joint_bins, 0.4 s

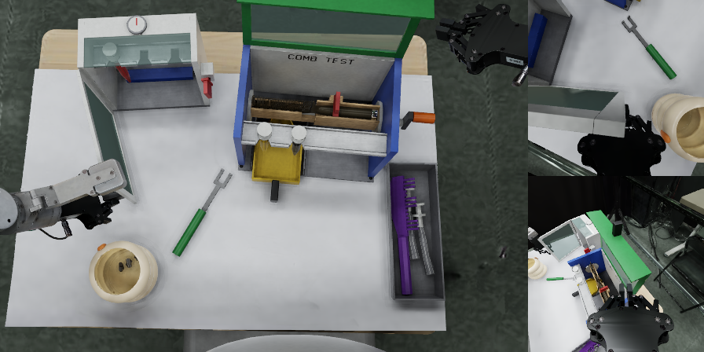R joints 100 71 -93 -97 76 30 38, 509 -192 400, 47 73 -49, 84 -54 0, 4. L joints -74 92 100 -114 -36 23 -40, 338 309 118, 27 -40 -88, -91 -39 -10, 15. Camera 176 40 1036, 22 0 -98, 1 -100 0

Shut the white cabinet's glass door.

128 128 128 128 128 128 128 14 132 108 131 110 50 162 211 39
